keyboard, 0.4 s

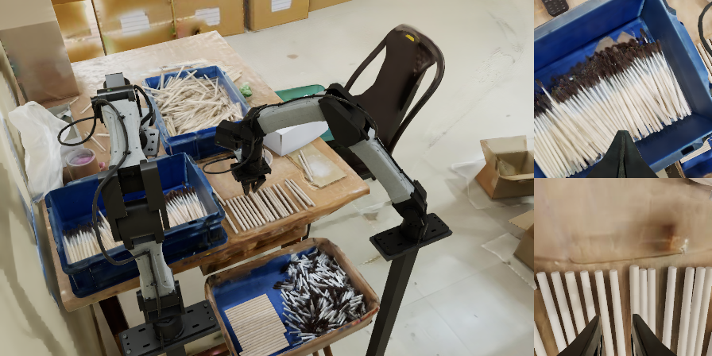R -53 936 992, -7 100 3, 91 6 41, 22. L -293 710 857, 0 91 40, 100 0 -1, 0. Camera 981, 0 67 74, 100 0 0

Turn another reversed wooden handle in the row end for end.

R> a15 r5 w25 j1 x8
